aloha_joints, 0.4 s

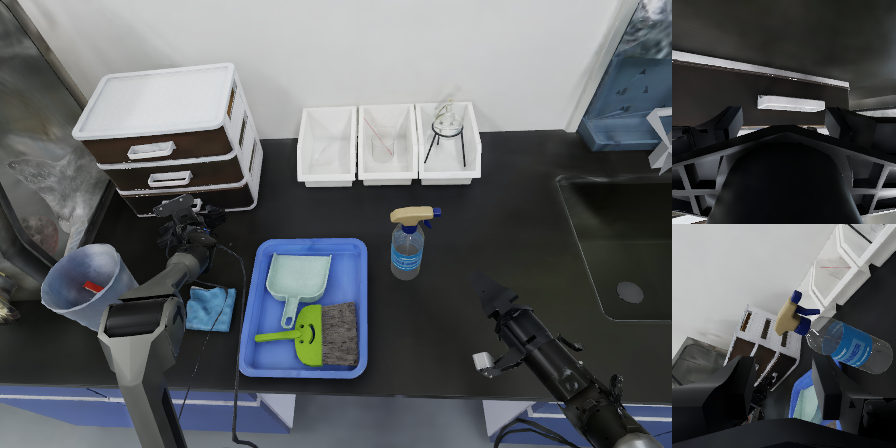R joints 7 70 -20 -34 -46 -91, 317 -170 232, 86 51 -7, 16 -39 -91, 44. L joints 8 126 -80 -66 -23 52, 558 459 87, 74 48 -47, -54 84 0, 84. Camera -8 -4 852, 58 11 -81, 7 -99 -9
[0.148, 2.202, -1.397, -1.148, -0.404, 0.902, 0.99, 0.120, 1.221, -0.345, -0.595, -0.799, -1.580, 0.52]

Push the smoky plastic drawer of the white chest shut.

[0.141, 2.360, -1.618, -1.314, -0.378, 1.082, 1.00, 0.120, 1.221, -0.345, -0.595, -0.799, -1.580, 0.52]
